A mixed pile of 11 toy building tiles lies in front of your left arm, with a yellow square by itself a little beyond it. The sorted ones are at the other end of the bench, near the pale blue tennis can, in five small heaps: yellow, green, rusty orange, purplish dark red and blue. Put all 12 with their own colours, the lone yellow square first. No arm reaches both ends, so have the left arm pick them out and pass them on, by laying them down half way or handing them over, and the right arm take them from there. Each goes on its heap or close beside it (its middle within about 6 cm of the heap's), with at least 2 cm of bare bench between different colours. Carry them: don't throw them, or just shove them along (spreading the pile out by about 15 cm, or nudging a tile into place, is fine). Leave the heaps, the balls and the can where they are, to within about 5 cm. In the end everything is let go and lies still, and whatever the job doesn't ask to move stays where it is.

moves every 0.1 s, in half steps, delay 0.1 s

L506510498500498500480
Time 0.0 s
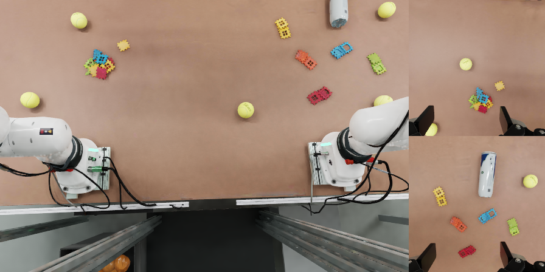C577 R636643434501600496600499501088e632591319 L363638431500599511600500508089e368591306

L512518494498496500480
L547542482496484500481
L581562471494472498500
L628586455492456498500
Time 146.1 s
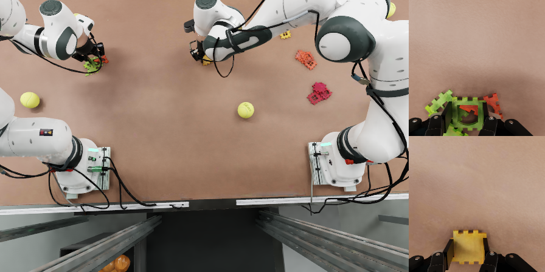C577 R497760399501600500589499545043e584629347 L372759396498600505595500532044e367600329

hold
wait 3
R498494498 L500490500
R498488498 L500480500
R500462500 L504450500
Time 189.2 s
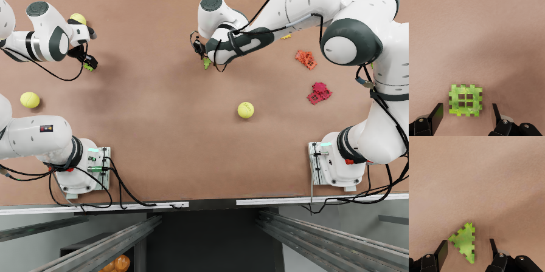C577 R500758394500600499587500450061e585624343 L366757390501600501588499453069e365598324

R491520514 L497526518
R491520516 L499524518
R491518516 L499524518
R491516516 L499522518
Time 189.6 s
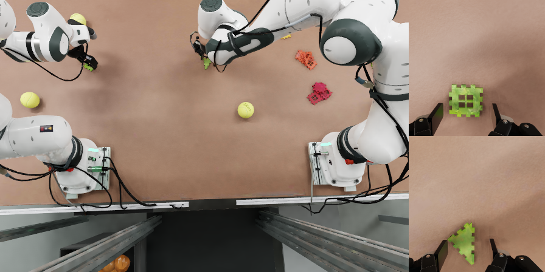C577 R500758394500600499587500451061e584624343 L365757390501600501588499453069e364598325

R491516516 L499522518
R491516516 L499520516
R491514514 L500516510
R492510512 L500510506
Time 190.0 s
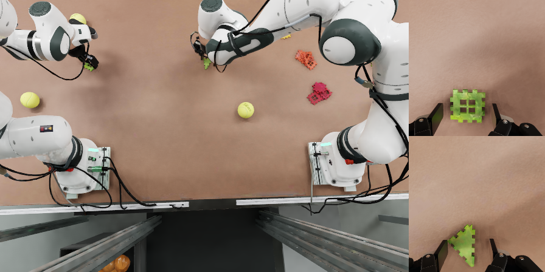C577 R500760395500600500588500452061e584625344 L365760392500600500588500453069e364600328

R492506508
R494502504 L500496498
R496498500 L500492498
R498496498 L500492496
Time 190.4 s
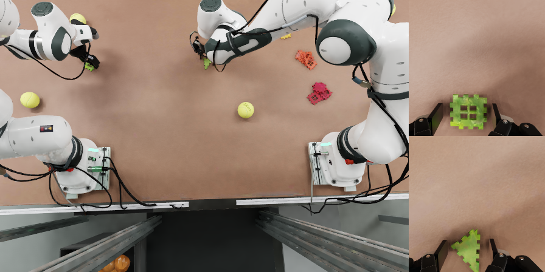C577 R499761397499600500588501452061e583627344 L365761392501600500588500453069e364601330

R500496496 L498492496
R502496496 L498492496
R504498496 L498492496
R506498498 L498492496
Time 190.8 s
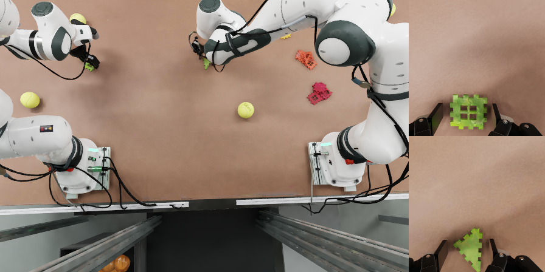C577 R499761396499600500588501453061e583627344 L365761392501600500588500453069e364601330

R506498498 L500492496
R506496498 L500494496
R504496496 L500496494
R504496496 L500498492
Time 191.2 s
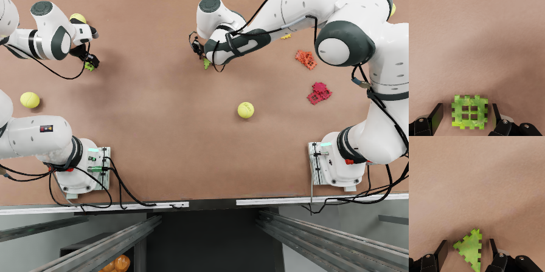C577 R499761397499600500588501453061e583627344 L365760393500600501588500453069e364600329

R504496496 L500500490
R504496496 L500500492
R504496496 L500500496
R502496496
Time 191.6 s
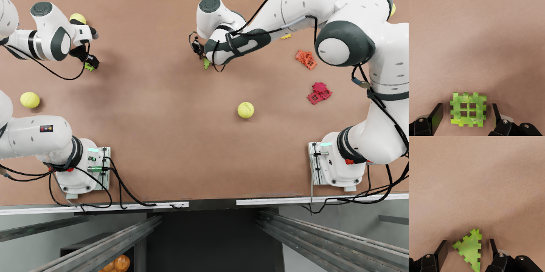C577 R499761397500600500588500453061e583627344 L365760392500600500588500453069e364600329

R502496496
R502498496
R502498496
R502500496
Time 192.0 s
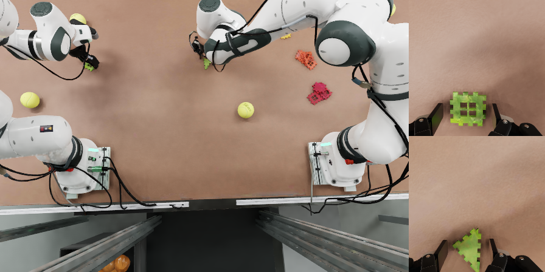C577 R499760397500600500588500453061e583627344 L365760392500600500588500453069e364600328

R502500496
R502500496
hold
hold
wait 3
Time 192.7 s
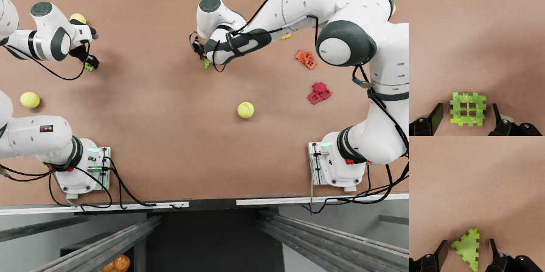C577 R500760396500600500588500452061e583626344 L365760392500600500588500453069e364600328

hold
R498502500500500500460 L500500502498500500460
R498502500500500500460 L500500502498500500460
R498502500500500500460 L500500502500500500460
R498502500500500500460 L500500504500500500460
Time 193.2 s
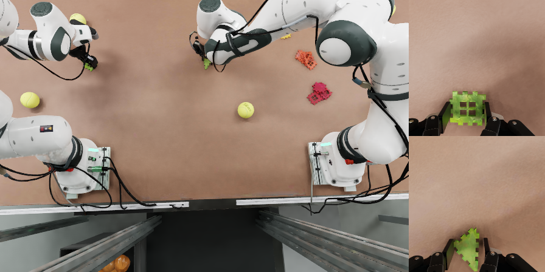C577 R500760396500600500588500452039e583626344 L365760391500600500588500453047e364600328

R498502500500500500467 L500500504500500500460
R498502500500500500467 L500500504500500500460
R498502500500500500467 L500500502500500500460
hold
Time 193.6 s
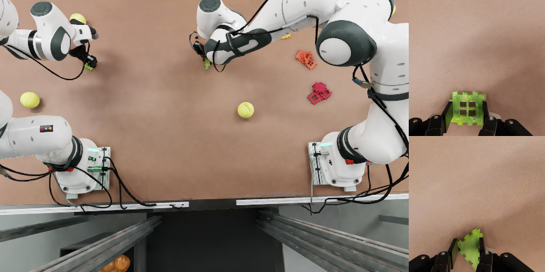C577 R500760396500600500588500452033e583626344 L365760392500600500588500453044e364600328

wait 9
R498492502 L500496500
R498482502 L500492500
R506450502 L502468500
R514416501 L504446500
R554404500 L520424501
R594404495 L536408501
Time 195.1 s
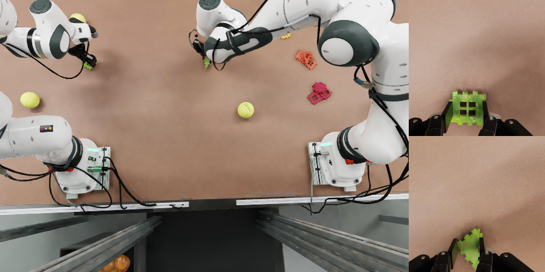C577 R499756397500600501588500452033e585624343 L365757392500600499588500452044e364599326

R648432493 L568420498
R688460491 L594436495
R707478490498494502490 L624464495
R711486486498494504490 L644486491
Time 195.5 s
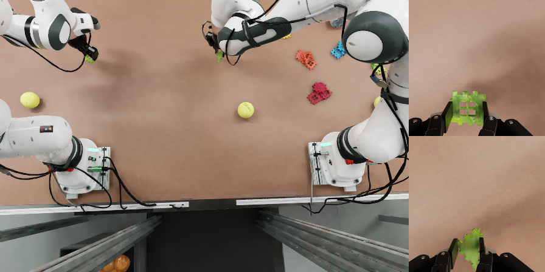C577 R520747399502600500587498450033e596611338 L376745394499600500587501452044e368594317

R709488484500494504490 L654498494
R705484483500494504490 L656502498
R701482485502494504490 L654502506
R699480487504494504490 L652506512
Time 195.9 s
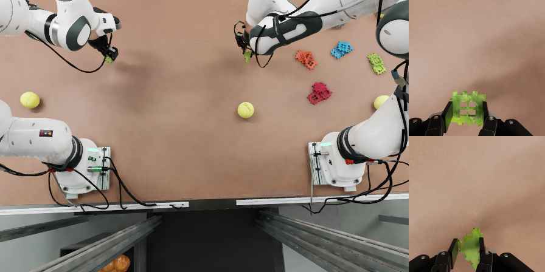C577 R551748398502600498587497451033e608602334 L399744392499600501588501452044e374594316

R698480491504494504490 L652512514
R696480491504494504490 L652516516
R696480493504494504490 L654520516
R694482495506494504490 L655520518
